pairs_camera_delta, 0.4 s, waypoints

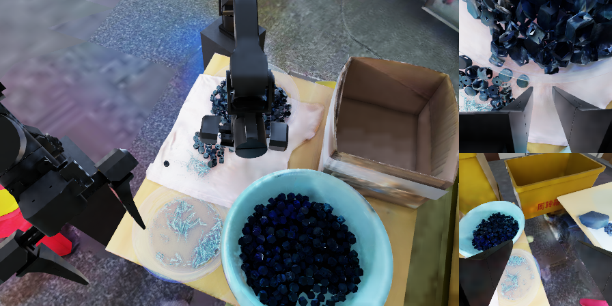R -149 119 416, 58 75 32, -68 66 -32, 86. L 31 -9 779, -1 48 88, 99 11 -5, 24. Camera 716, 0 -46 -89

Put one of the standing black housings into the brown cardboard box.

R: position x=+0 y=+0 z=+0 rotation rx=+0.0 ry=+0.1 rz=+0.0 | L: position x=-22 y=-10 z=-5 rotation rx=+11.6 ry=-1.7 rz=-2.5 grip=+1
